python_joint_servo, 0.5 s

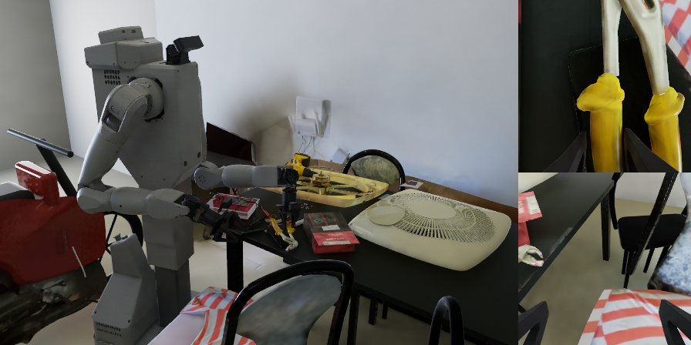R joints 31 -3 -2 126 -5 -27 -1, 438 -248 138, 92 -1 -39, -2 -100 -2, 89. L joints 9 -2 -11 -92 -74 43 92, 544 32 51, 8 -34 -94, -87 -48 10, 29. Camera 978 -1608 907, -31 89 -34, 95 33 0
right.servo_j([0.548, -0.061, -0.036, 2.192, -0.091, -0.468, -0.010])
right.gripper.move(0.089)
left.servo_j([0.160, -0.041, -0.186, -1.601, -1.295, 0.759, 1.613])
left.gripper.move(0.029)

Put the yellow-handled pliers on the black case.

right.servo_j([0.543, -0.060, -0.033, 2.191, -0.090, -0.473, -0.012])
right.gripper.move(0.090)
left.servo_j([0.156, -0.043, -0.185, -1.572, -1.268, 0.748, 1.572])
left.gripper.move(0.009)
